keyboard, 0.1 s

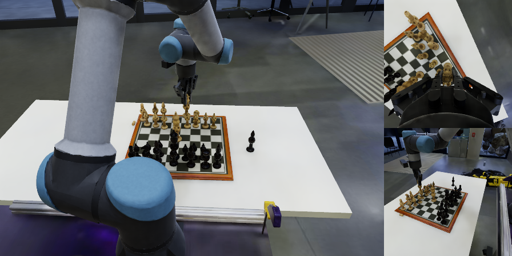R -25 571 983, 0 100 0, 55 0 83, 23. Camera 685, 0 59 81, 100 1 0

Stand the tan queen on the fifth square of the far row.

> f3 s1 x23
